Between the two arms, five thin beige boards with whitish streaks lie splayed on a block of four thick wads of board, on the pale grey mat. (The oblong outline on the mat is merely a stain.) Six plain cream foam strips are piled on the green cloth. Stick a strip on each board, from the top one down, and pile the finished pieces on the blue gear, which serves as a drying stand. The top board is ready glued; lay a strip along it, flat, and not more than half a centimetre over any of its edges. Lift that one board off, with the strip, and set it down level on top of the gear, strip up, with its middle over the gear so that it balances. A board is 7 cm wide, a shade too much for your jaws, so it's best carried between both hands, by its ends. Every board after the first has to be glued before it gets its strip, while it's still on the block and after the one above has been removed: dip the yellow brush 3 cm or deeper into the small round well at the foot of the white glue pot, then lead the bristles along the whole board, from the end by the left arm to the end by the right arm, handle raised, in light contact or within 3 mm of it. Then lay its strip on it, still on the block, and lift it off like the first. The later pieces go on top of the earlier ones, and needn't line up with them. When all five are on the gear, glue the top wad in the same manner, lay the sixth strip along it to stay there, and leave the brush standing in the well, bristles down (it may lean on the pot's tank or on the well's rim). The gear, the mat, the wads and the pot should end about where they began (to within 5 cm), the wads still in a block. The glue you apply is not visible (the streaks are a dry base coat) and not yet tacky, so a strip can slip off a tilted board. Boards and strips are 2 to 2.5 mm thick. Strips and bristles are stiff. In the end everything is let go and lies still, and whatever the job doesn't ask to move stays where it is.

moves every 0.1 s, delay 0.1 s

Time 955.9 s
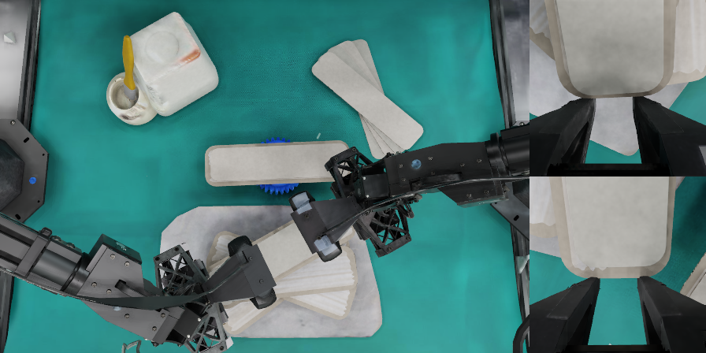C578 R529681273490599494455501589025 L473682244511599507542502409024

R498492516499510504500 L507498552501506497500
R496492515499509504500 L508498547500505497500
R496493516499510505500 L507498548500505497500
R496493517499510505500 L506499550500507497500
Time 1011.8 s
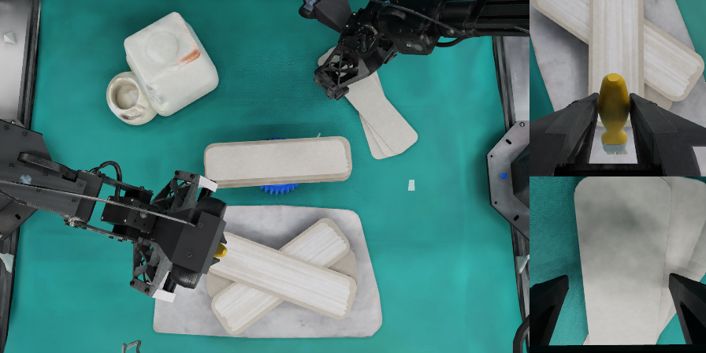C578 R534699333500600499578500562070 L481657255557580479466500406019

L500497500
L500497500
L500497500
L500498500
hold
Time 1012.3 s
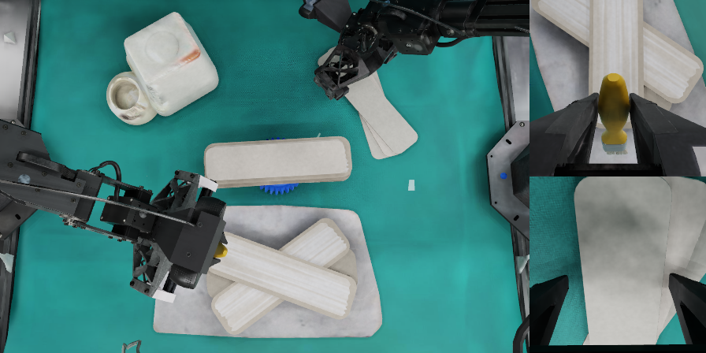C578 R534699333500600499578500562070 L481656255557579479466500406019

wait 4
L503501499
L507502497
L512505494
R500499500 L515510492
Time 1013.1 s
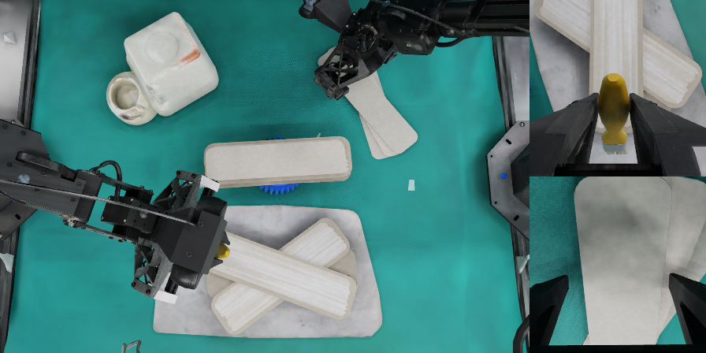C578 R534699333500600499578500562070 L483655254558578479466499406019

R500499500500500500476 L513513494
R501500500500500500476 L511513495
R501500500500500500486 L506512498
R500499500500500501491 L503509498
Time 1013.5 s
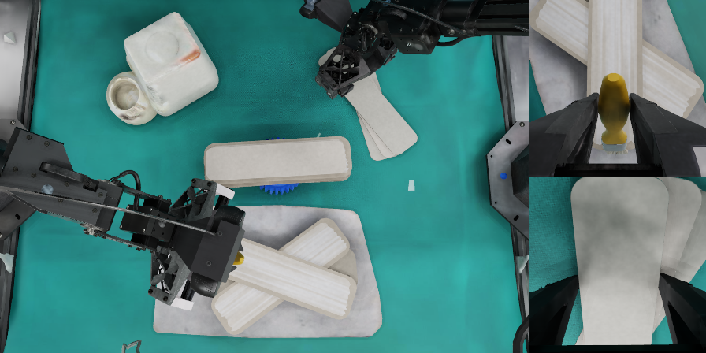C578 R534699333501600499578499562055 L487658252558578479466499406019

R500499500500500501491 L501506499
R499499500500500501492 L501505500
R500494500 L501505500
R500489500 L501505500
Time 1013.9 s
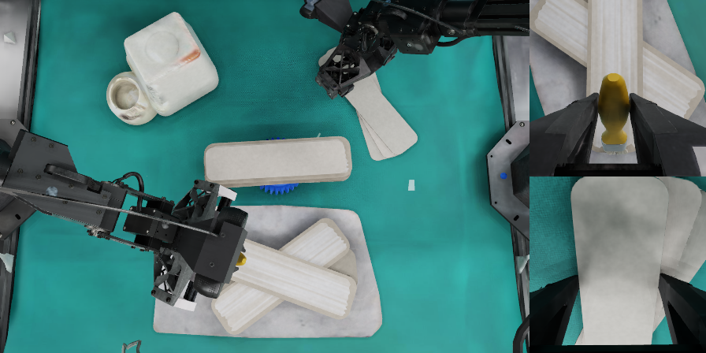C578 R534699333501600499578499563055 L487659252558579479466499406019

R500485500 L500504500
R499482501 L500503500
R497480503
R496480505502500502490
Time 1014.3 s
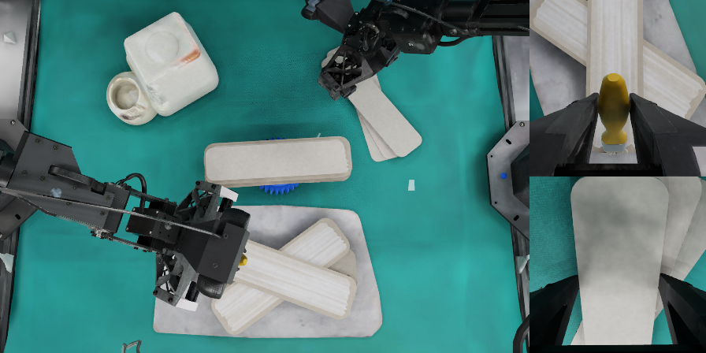C578 R536697332504600497578499562055 L487660252558579479466499406019

R495480506503500503490
R493479506503500503490
R492480507503500504490
R492481508503500504490
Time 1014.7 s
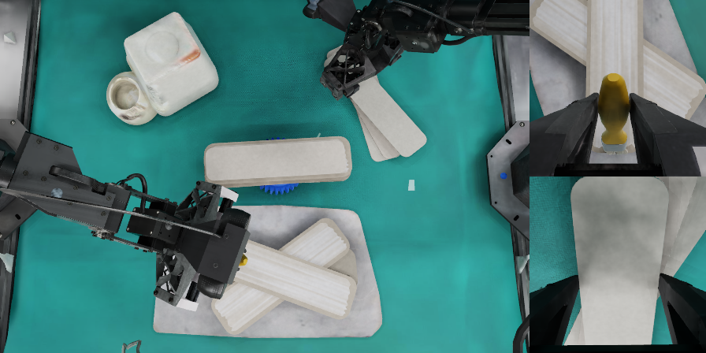C578 R537695331505600496578499563054 L487660252558579479466499406019

R492481508503500504490
R492483508503500504490
R492485508503500504490
R491485508503500504490
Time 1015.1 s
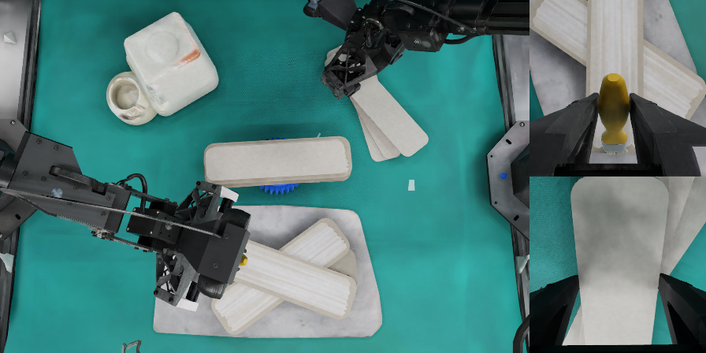C578 R537694331505600496578498563054 L487660252558579479466499406019

R491485508503500504490
R491486509503501504490
R494490507503501503490
R497494504
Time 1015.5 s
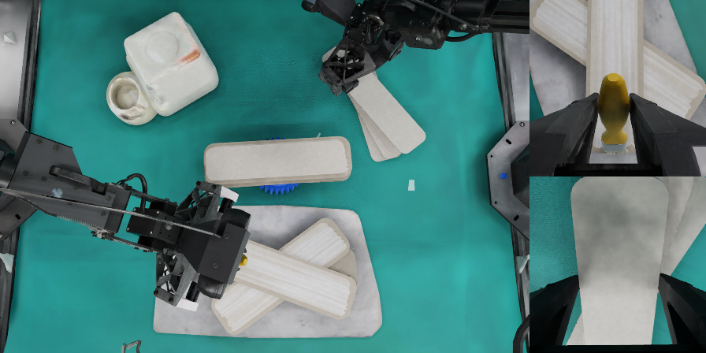C578 R535691332502600498578499563054 L487660252558579479466499406019

R499497503
R499498502
R499499502
hold
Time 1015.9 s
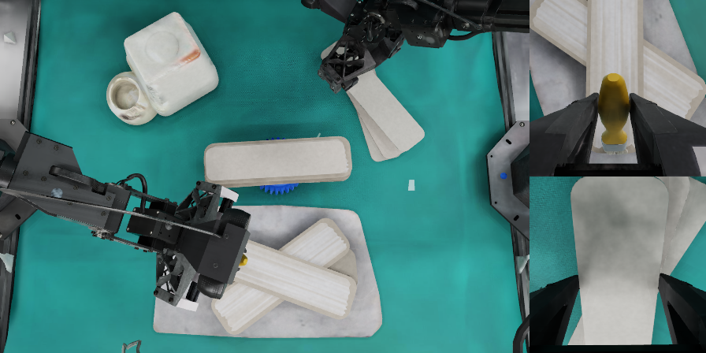C578 R534690333502600499578499563054 L487660252558579479466499406019

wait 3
R501500500500500500508 L505499498499500500508
L510499496
L521498493499500498500
L528498490499500497500
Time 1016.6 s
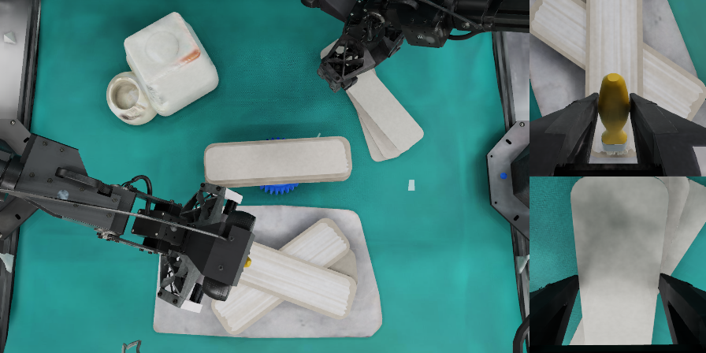C578 R534690333501600499578499562055 L490660251558579478466499406020

L532497488498500496500
L533497488498500496500
L533497488498500496500
L533495488498500495500
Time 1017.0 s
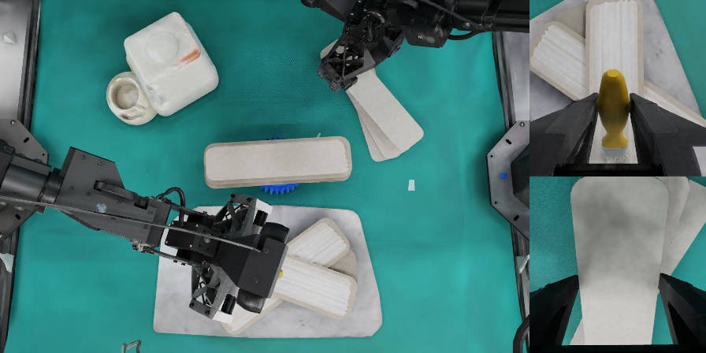C578 R534690333501600500578499562055 L501661247560576477466499406020

L533495488498499495500
L533495487498499495500
L533494488498500496500
L533494488498500496500
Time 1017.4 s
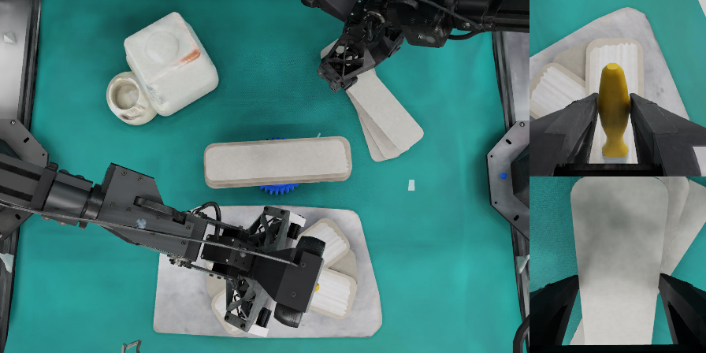C578 R534690333501600500578499562055 L512661243564573476466500406020

L533493489498500495500
L533493489498499495500
L533492488498499495500
L532491487498500495500
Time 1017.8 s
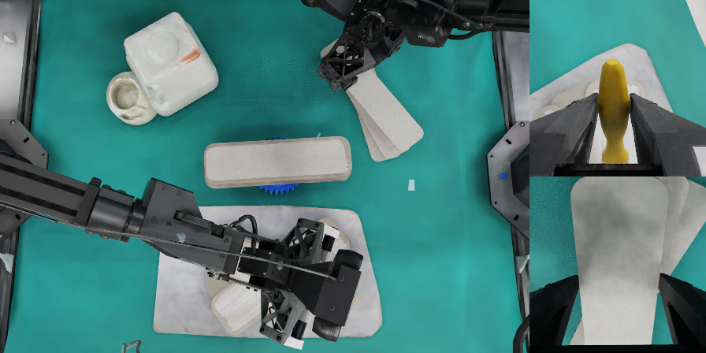C578 R534690333501600500578499562055 L524662239567570475466500406020

L532491488498500495500
L532490488498500495500
L532489488497500495500
L532489489497499495500
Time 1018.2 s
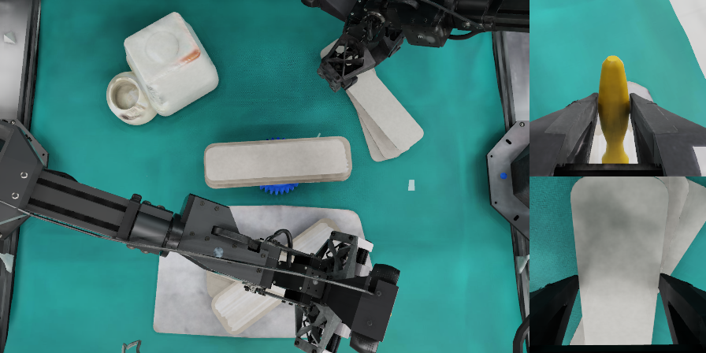C578 R534690333501600499578499562055 L535662235570567474465500406020

L532488489498499495500
L532488488498500495500
L529484489498500496500
L526481490497500496500
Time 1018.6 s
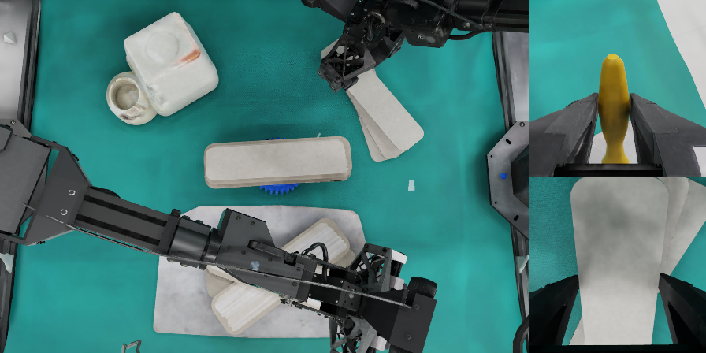C578 R534690333501600499578499562055 L546663231572564473465500406020

L515470496498499496500
L505461502498498497500
L490465514498495496500
L479471524498492496500
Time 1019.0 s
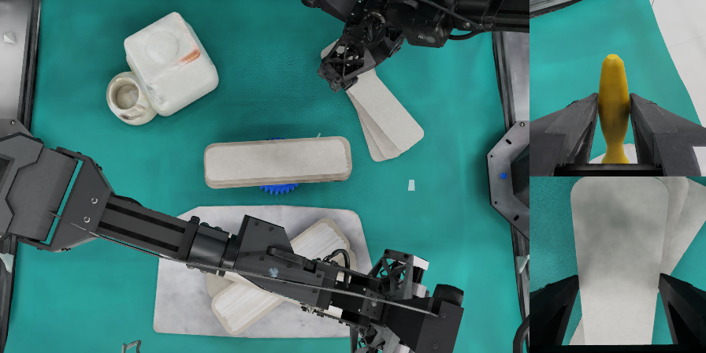C578 R534690333501600499578499562055 L548660231573564474467499406020

L479470524498493495500
L477470526499493494500
L473474529499492494500
L469475533499491494500
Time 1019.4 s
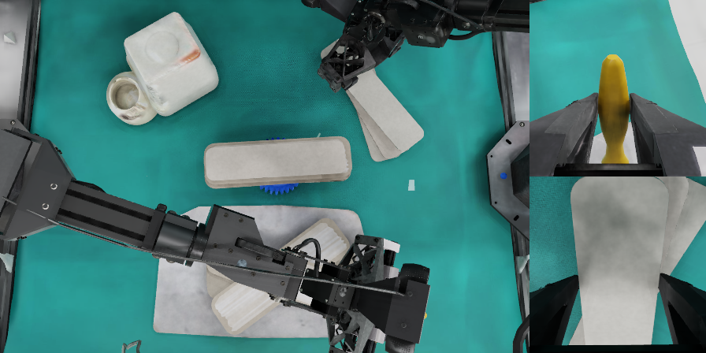C578 R534690333501600499578499562055 L539658238576562481476499403020

L478476526500493495500
L478478527500493495500
L473480529500492496500
L468479531500492495500
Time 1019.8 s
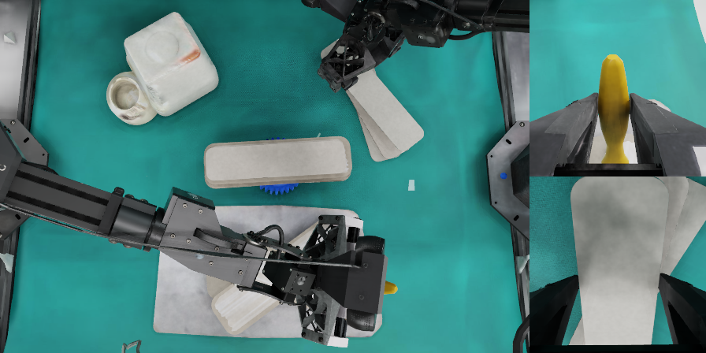C578 R534690333501600499578499562055 L530656245579560488485499401020

L477481525501494496500
L476482525501494495500
L471484527500493496500
L467484530501493496500
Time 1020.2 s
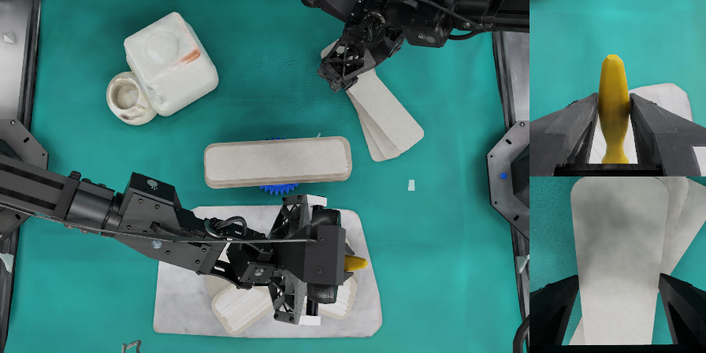C578 R534690333501600499578499562055 L521654253581558494494499400020

L476485524501495496500
R498498499 L476486525502494496500
R497497498500499500500 L471489528501492497500
R497495497 L465488530501491497500
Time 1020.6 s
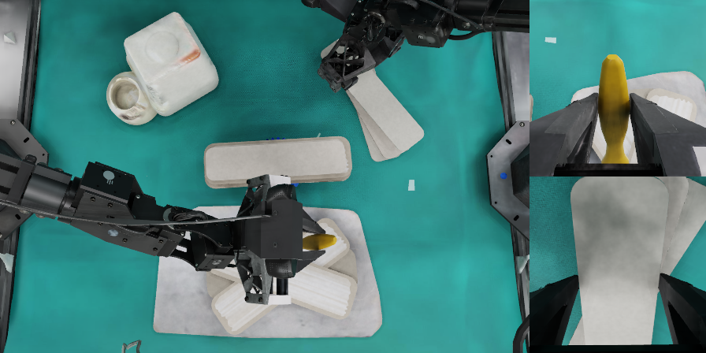C578 R535690333502600499578499562055 L512652260583556501501499400020

R497495498 L475490523502494497500
R490488492500497501500 L475490524502494497500
R485481486500495501500 L470493527502492498500
R480476481501494502500 L465492530501491498500
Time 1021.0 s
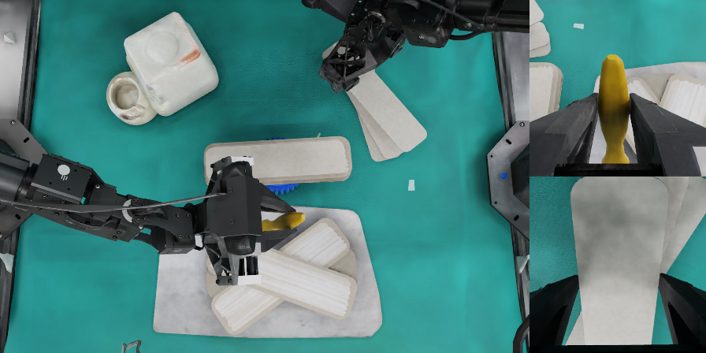C578 R534688331503600499577499564055 L502650266584554507509500400020

R484481486500496502500 L475493524501493498500
R482481482500495501500 L474494524501493498500
R480479476500494501500 L470496528501491498500
R476476469501493502500 L465495532501490498500
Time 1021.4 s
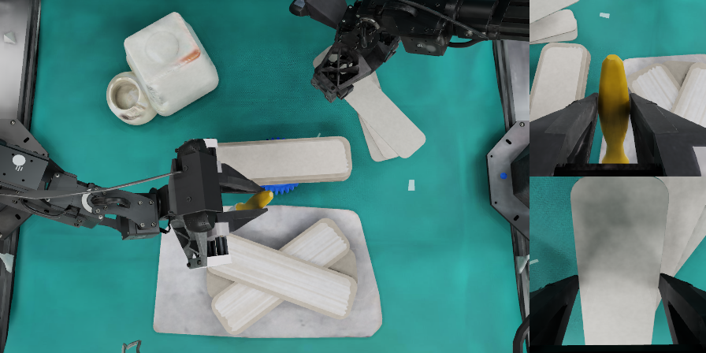C578 R529682325503600498573499568055 L493648273584553513516499401020

R480481476501494502500 L475496526502492498500
R481483476501494502500 L475497526502492498500
R480485472500494501500 L471499529502491499500
R477484466500493501500 L466499533501489499500
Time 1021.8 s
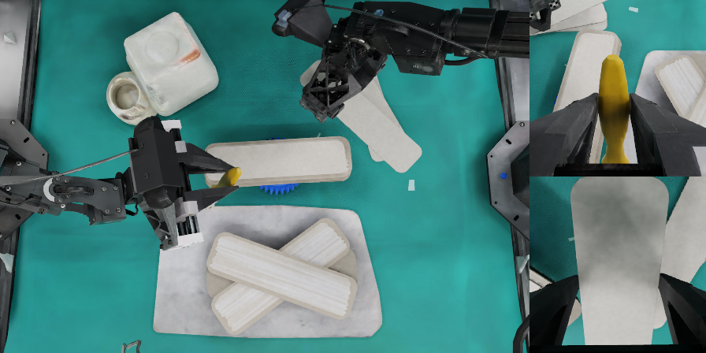C578 R524677316502600499568499573055 L483647280584551520523500403020

R481488472500494501500 L475499526501491499500
R482492472500495501500 L475501526501492499500
R481494469500495501500 L471503529501491499500
R478496463500494500500 L467502534501489499500
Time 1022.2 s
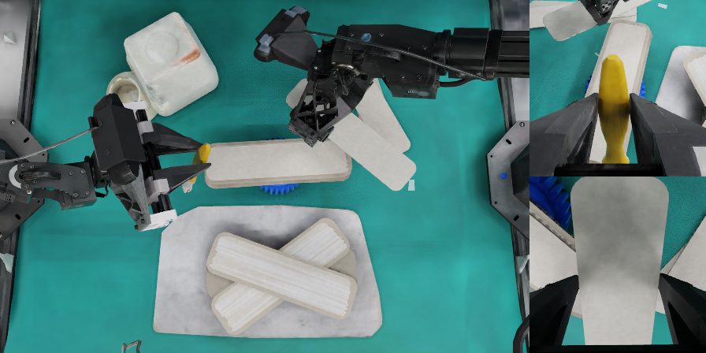C578 R518673306501600500563500578055 L474646287583549527532500405020

R483499470500494500500 L476502527502491499500
R484502470500494499500 L476503528502491499500
R482503468500495500500 L473505531502491500500
R480504462500494500500 L469505537502489499500
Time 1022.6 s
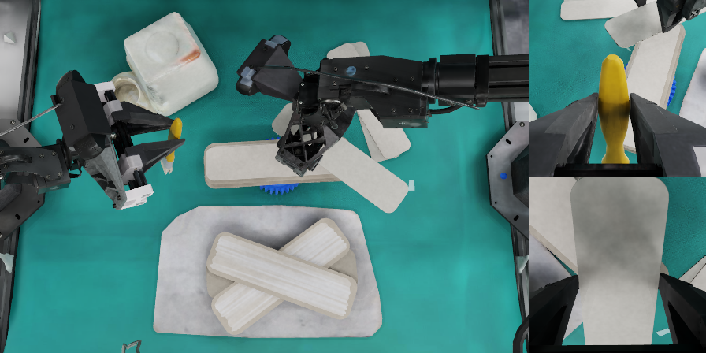C578 R513672295501600500558500582055 L465646296581547535540499408020

R484503470500494500500 L477505528501491500500
R484504470500494499500 L478506528502491501500
R482507468500495499500 L475508532502491500500
R480507461500494500500 L471509538502489500500
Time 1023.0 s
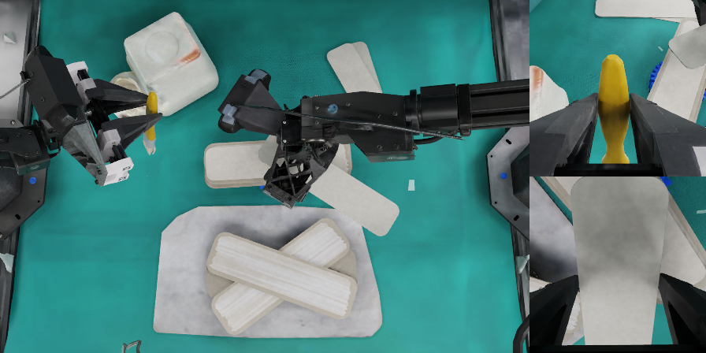C578 R508673285501600500552499585055 L457646305578545543548499412020

R485506469500495500500 L479507529502491501500
R485507469500495500500 L481509529502492501500
R483509468500494500500 L480510533502491501500
R480509463500493500500 L477512541502489501500
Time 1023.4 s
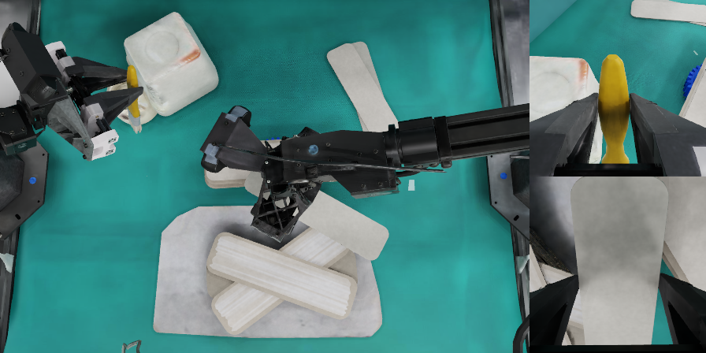C578 R503675275501600500547500588055 L450647315575543550556499417020

R485507469500495500500 L482511530501491501500
R485508469500495500500 L486510525501493501500
R483510467500494500500 L488510523501494501500
R482511464500494500500 L487511528502493502500
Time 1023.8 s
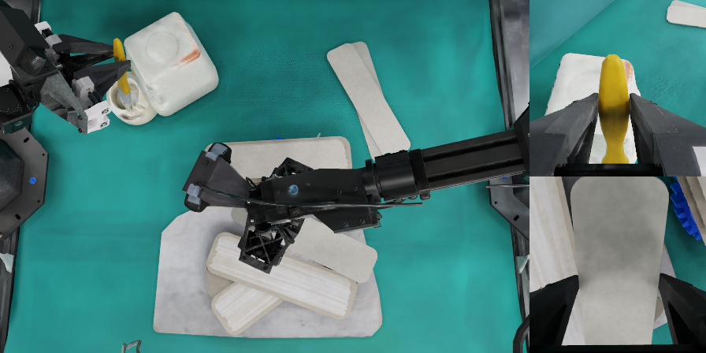C578 R498677264501600500541500591055 L446649324571542556563498422020

R486507469500495500500 L489511523502494502500
R487509474500495500500 L492510514501496503500
R487510478500496500500 L495508507501498503500
R488511480500497500500 L495508506500498503500
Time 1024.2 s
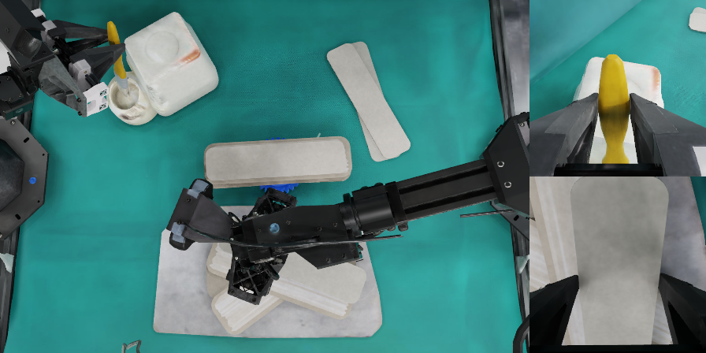C578 R494680256502600500535499594055 L444650329569541559565499424020

R491509481500497500500 L495507507500497502500
R494506485 L495507506500497502500
R495506491 L496508505500498502500
R496508494 L496508504500498502500
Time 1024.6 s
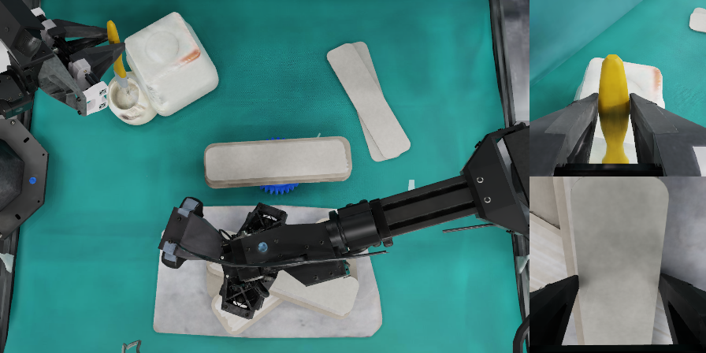C578 R492683252502600500533499594055 L444650329569540560565499424020

R496509495 L496508505500497503500
R497510494 L496507505500497503500
R498509494 L497505503
R498508495 L498503502
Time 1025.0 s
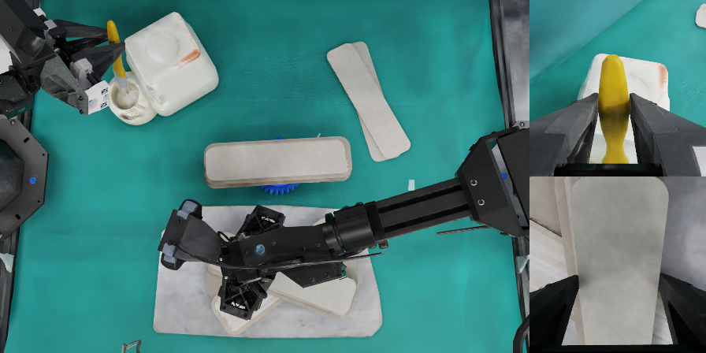C578 R491685251501600500533500594055 L443651330568542561567500426020

R499509496 L499502501
R500508496
R500506496
R501505496
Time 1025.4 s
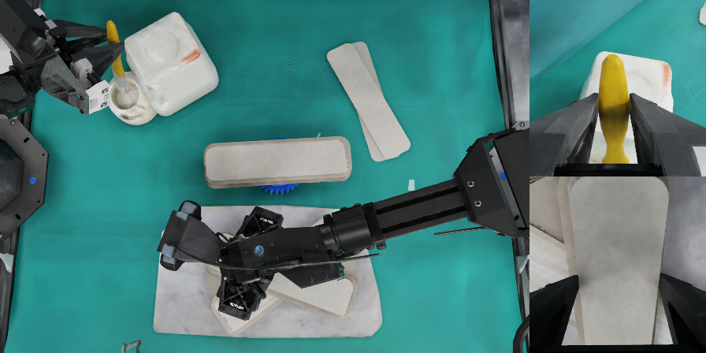C578 R491686251501600500533500594055 L443652330567542561567500426020

R502505496
R501504496
R501504496
R501504497
R500501498
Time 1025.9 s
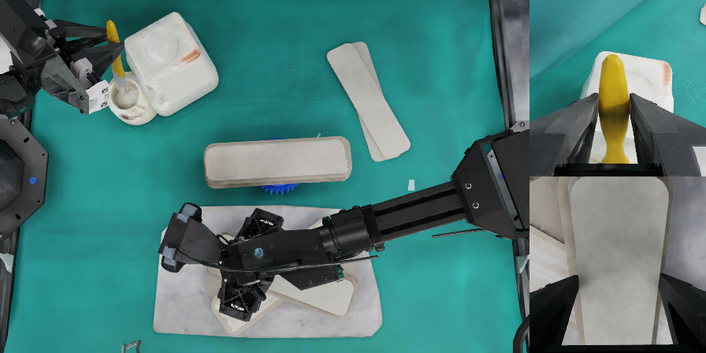C578 R491687250502600500533499594055 L443652330567542561568500426020

hold
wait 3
R499500501500499500490 L500502500501500500490
R499500500 L500504501
R499501500 L500509500
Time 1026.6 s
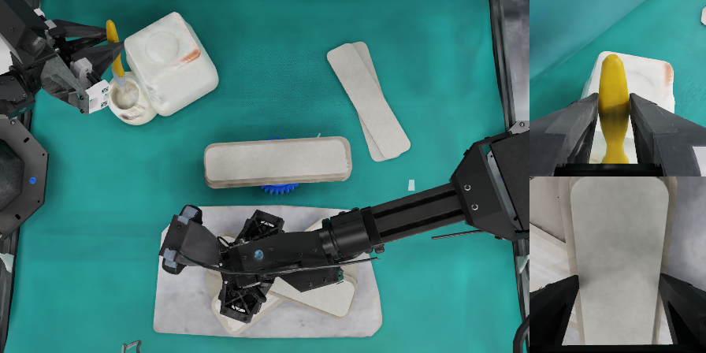C578 R491688250502600500533499594055 L442652331566542562568500427019

R499502500 L501513499502500500490
R499502499 L501518499
R499502500 L501521498
L501523499
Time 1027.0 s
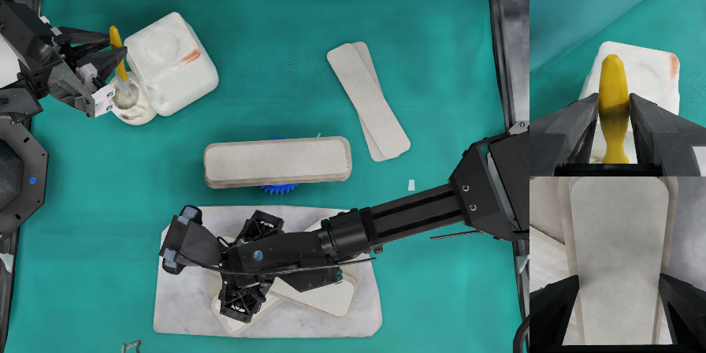C578 R491688250502600500533499594054 L442659331566541563569500428019

L501523499
R500501500500498500514 L501518499
R500500500500499501512 L501512499
R500500500500499501507 L501505498
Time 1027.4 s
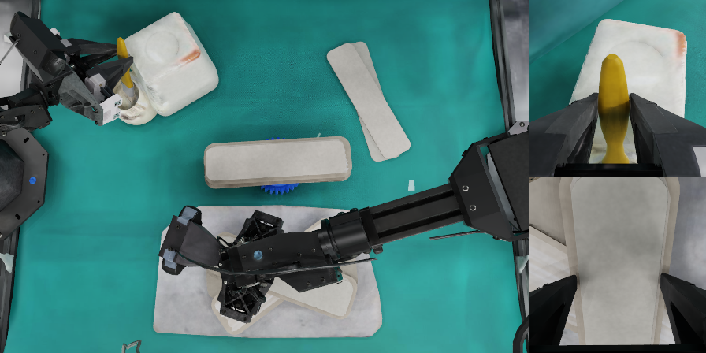C578 R491688250501600500532499595065 L442665331566541563569501427019

L501501499
R502493501 L501500499500501499531
R503486501 L500500499500501499531
R510482497 L499500499500500500522
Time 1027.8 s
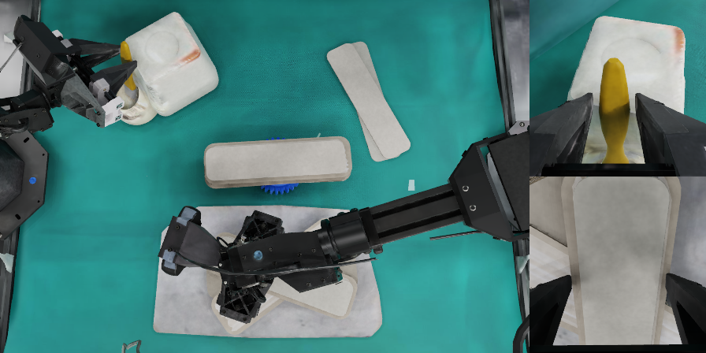C578 R492688250503600501531499595065 L443666330567541562568501426045

R517478493500500503500 L499500500500500500505
R528479487500501505460 L497498498
R535484485501501506460 L495496495
R538488485501501505474 L493495493
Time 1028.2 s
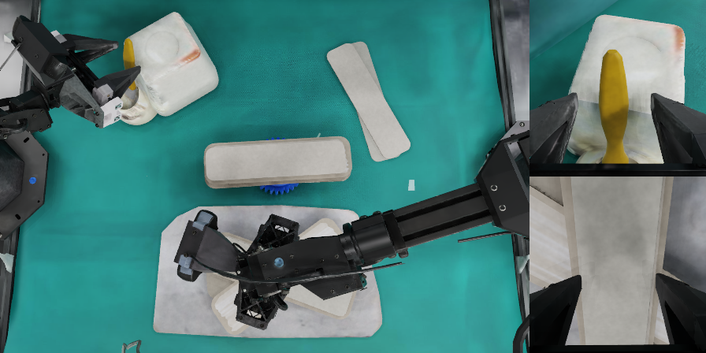C578 R500684247500600502532498595032 L442665330566541563568502427050

R538489485501501505493 L491495488
R538490486501501505500 L489494484499501500500
R539491487501500505500 L488494482498502501500
R527494491500500504500 L492496486
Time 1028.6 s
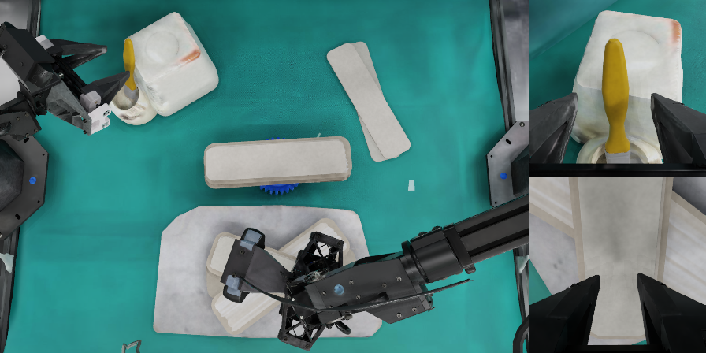C578 R514682242495600504533498595025 L438663326566541562567503426050

R528497491500501504500 L498502486496503502500
R532500492501502504500 L503505483495506504500
R538500488501501504500 L505506480495508505500
R528500490 L506503485496506502500
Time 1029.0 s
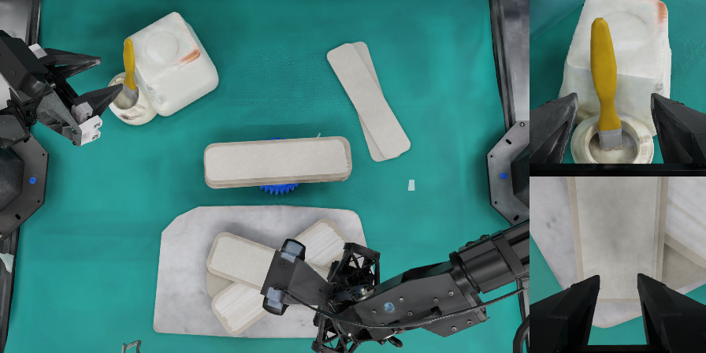C578 R524683238491599505534499594025 L437665321567547557563503423050

R527505491501500503500 L509504483495508503474
R529511493501501504500 L512506480494510506474
R533513490501501504500 L514506476494511507486
R524515492501500503500 L517507472493513508500
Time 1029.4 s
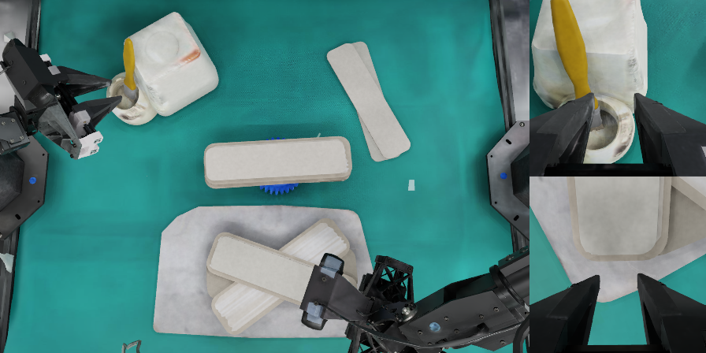C578 R534686234487599506535499594025 L439668315569555547555503417025

R514518497 L519509467492516510500
R499514504 L520511464491516511500
R491513508 L520511463491516511500
R491512509 L520511462491516511500
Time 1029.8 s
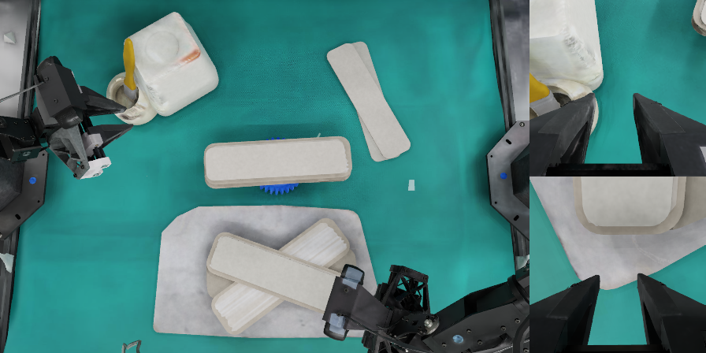C578 R537689232485599505533500594025 L443673304566570530537505407025

R491508508 L521510462491515511500
R493505504 L521509462492515512500
R495504502 L522509462493515512500
R497503502 L521509462494514512500
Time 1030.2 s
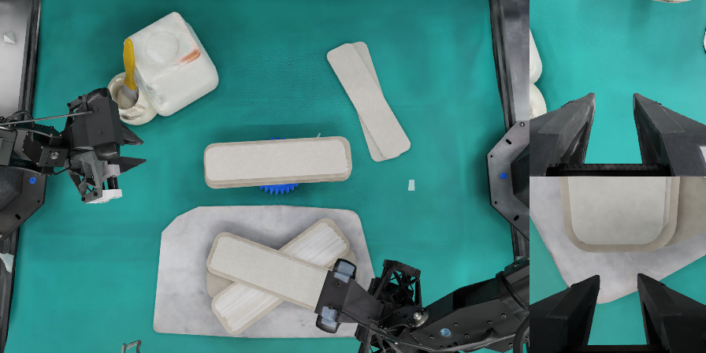C578 R535690234485599506534499594025 L448679292555583512515504401025

R497503502 L521509462495514512500
R497503502 L521509462496515512500
R497503502 L521509463497515512500
R497502502 L521509463498515512500
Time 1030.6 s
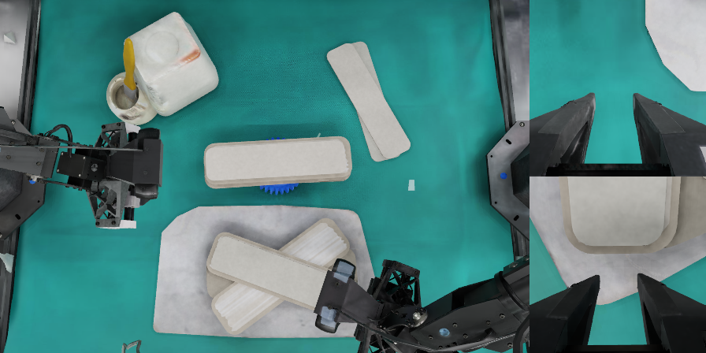C578 R535691234486599506534499594025 L453685280539592499495501400025

R498501501 L521509463499515512500
L521508463500515512500
L520507465501515510500
L516503474501510506500
